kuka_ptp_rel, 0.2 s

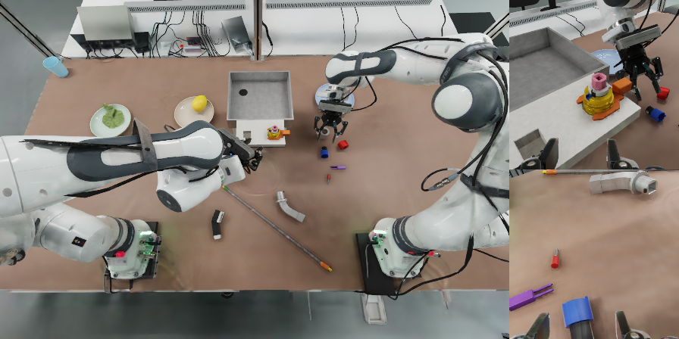R joints 5 37 13 -101 15 95 -144, 409 -294 77, -73 15 -67, 32 94 -14, 57. L joints -22 -14 -41 -143 114 165 -134, 273 25 289, 66 -53 -53, -63 -78 -1, 42. Camera -54 20 937, 35 1 -94, -1 -100 -1

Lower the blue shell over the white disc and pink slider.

R: PTP_REL {A1 -0.03, A2 0.92, A3 0.13, A4 0.52, A5 -1.08, A6 0.00, A7 -1.84}
R: GRIP(57.6)
L: GRIP(42.1)
